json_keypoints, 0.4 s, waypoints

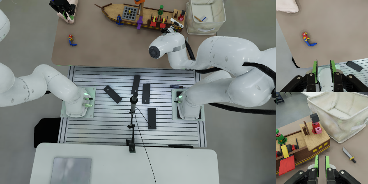R 402 -256 130, 75 -45 -48, -54 -84 -7, 15. L 387 380 252, 0 0 -100, -18 -98 0, 30. Camera -240 -26 1003, 25 0 -97, 3 -100 1
{"right": {"points": [311.6, -201.9, 188.3, 411.4, -241.2, 131.5, 392.3, -270.6, 129.2]}, "left": {"points": [387.4, 380.3, 372.1, 382.9, 355.6, 252.1, 391.9, 405.1, 252.1]}}

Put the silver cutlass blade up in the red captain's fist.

{"right": {"points": [288.7, -260.8, 127.2, 368.8, -329.4, 67.3, 342.1, -351.7, 67.3]}, "left": {"points": [387.5, 380.2, 372.1, 382.9, 355.6, 252.1, 391.8, 405.0, 252.2]}}
